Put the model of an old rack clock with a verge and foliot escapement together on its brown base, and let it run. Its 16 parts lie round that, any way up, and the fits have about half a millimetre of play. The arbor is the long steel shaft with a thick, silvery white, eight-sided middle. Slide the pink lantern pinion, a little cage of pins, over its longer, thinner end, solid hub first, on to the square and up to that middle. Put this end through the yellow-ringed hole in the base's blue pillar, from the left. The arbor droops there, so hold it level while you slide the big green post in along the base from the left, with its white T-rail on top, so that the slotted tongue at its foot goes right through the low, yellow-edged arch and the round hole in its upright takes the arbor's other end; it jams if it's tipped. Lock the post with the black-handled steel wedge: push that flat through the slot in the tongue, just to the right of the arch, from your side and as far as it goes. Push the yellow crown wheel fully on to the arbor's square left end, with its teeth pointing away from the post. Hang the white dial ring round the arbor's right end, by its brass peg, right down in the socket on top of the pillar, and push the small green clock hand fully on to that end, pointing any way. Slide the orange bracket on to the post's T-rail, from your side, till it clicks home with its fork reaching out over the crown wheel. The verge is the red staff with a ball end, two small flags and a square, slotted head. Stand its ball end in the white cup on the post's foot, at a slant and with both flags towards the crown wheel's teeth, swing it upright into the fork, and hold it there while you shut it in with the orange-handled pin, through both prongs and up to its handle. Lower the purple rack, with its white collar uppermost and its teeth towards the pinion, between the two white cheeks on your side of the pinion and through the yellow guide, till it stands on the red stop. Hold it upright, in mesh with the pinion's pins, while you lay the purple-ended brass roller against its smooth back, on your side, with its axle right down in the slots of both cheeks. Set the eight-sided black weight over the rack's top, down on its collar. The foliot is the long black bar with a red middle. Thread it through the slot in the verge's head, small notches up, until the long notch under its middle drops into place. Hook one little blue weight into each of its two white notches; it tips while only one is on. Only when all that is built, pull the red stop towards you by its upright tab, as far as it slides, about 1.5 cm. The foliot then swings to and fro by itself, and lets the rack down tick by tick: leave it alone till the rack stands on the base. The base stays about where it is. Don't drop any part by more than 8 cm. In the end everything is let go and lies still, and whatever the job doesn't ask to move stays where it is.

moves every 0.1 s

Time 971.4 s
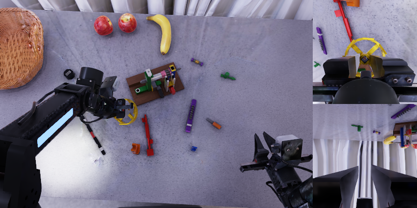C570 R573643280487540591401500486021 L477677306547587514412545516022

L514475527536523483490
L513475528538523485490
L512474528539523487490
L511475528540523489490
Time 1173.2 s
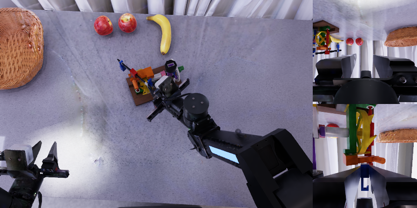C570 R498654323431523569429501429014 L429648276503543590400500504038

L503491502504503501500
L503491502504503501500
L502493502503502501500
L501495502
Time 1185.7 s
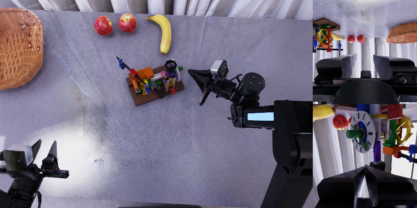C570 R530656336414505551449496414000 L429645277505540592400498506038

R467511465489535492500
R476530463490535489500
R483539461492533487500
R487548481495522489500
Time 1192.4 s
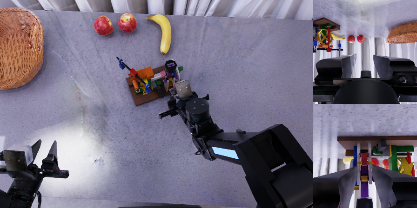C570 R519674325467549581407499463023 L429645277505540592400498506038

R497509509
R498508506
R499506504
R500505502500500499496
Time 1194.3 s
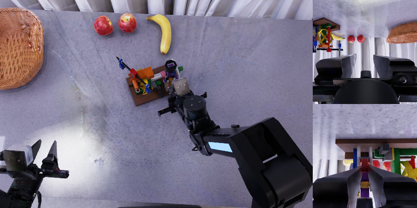C570 R518676328468549581407499463010 L429645277505540592400498506038

R501500495
R502501493
R502501492
R502501492
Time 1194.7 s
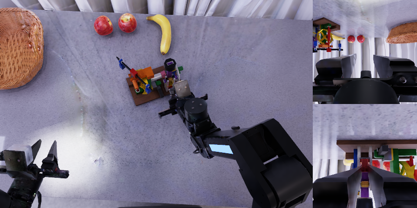C570 R519676326468549581407499463010 L429645277505540592400498506038

R502501493
R502501494
R502501495
R502501495
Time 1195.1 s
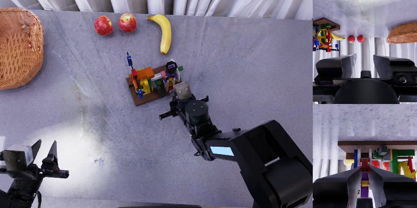C570 R519676324468549581407499463010 L429645277505540592400498506038

R502501494
R501501496
R501501497
R500501498
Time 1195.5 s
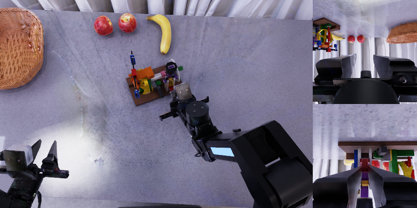C570 R520676324468549581407499463010 L429645277505540592400498506038

R500500500
hold
hold
hold
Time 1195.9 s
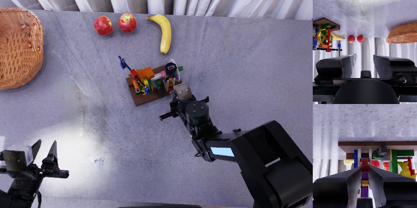C570 R520676324468549581407499463010 L429645277505540592400498506038

hold
hold
hold
hold
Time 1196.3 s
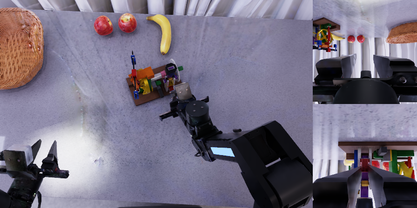C570 R520676324468549581407500463010 L429645277505540592400498506038

hold
hold
hold
hold
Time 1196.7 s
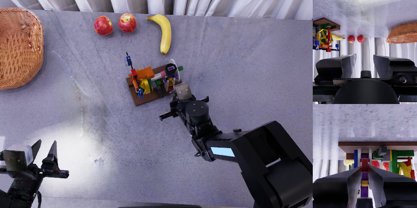C570 R520676324468549581407500463010 L429645277505540592400498506038

hold
hold
hold
R500500500501500500514
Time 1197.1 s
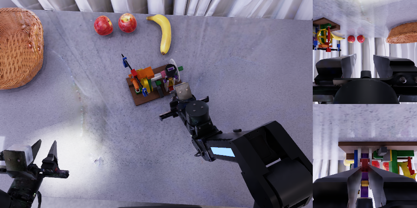C570 R520676324468549581407500463011 L429645277505540592400498506038

R500500500501500500514
R500499501501500501511
R498496503
R498497502
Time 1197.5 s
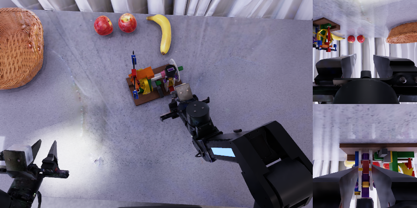C570 R520677324468549581407500463022 L429645277505540592400498506038

R498498501
hold
R502497489499500500500
R506494478498499499500
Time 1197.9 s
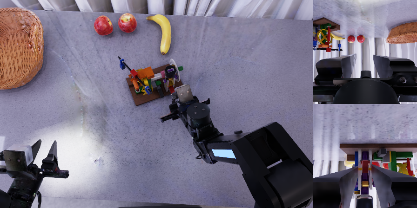C570 R521677322468550581407500463022 L429645277505540592400498506038

R511485474498498499500
R515478474498498499500
R528473475498500499500
R538470475
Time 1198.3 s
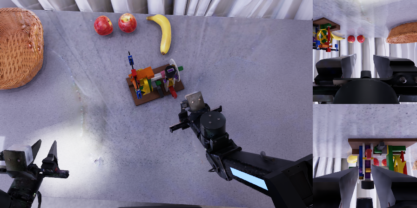C570 R529667311468551580407499463022 L429645277505540592400498506038

R546470475498502500500
R547471473498503501500
R548475469498503501500
R547478466499503501500
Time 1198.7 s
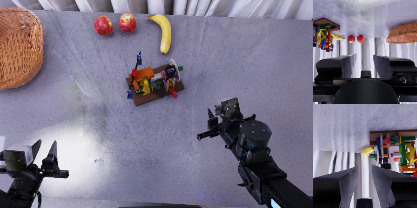C570 R548655302472551582405498469022 L429645277505540592400498506038

R545481461500504501500
R542482458501505501500
R536485458502505501500
R530488460503505501500
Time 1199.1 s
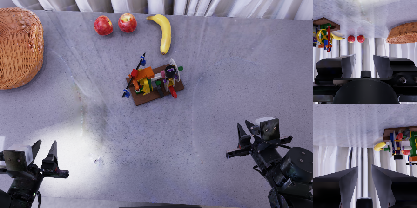C570 R566647288479546586403497478022 L429645277505540592400498506038

R526489468505507500500
R524487475507509499500
R514492487505505499500
R503497495
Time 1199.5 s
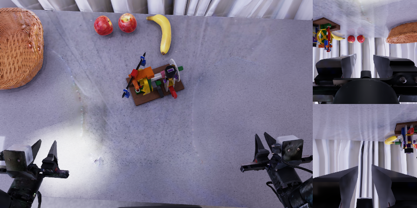C570 R574643280488540591401500487022 L429645277505540592400498506038

R498499499
R498498499
R498498499
R499498499
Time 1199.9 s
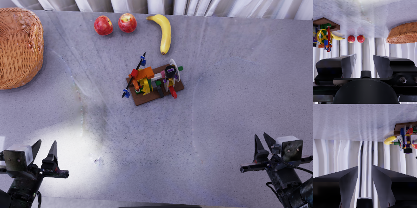C570 R573644280487540591401500487022 L429645277505540592400498506038

hold
hold
hold
hold
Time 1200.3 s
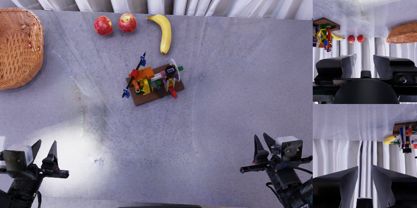C570 R573643280487540591401500486022 L429645277505540592400498506038

hold
hold
hold
hold
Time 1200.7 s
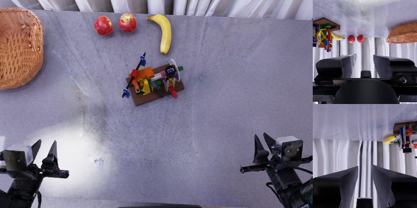C570 R573643280487540591401500486022 L429645277505540592400498506038

hold
hold
hold
hold
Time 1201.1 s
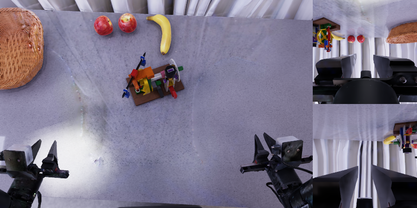C570 R573643280487540591401500486022 L429645277505540592400498506038

hold
hold
hold
hold
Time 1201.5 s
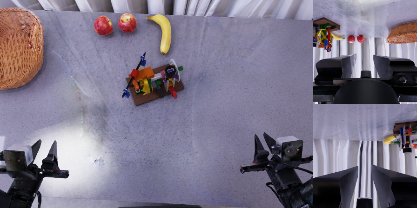C570 R573643280487540591401500486022 L429645277505540592400498506038

done
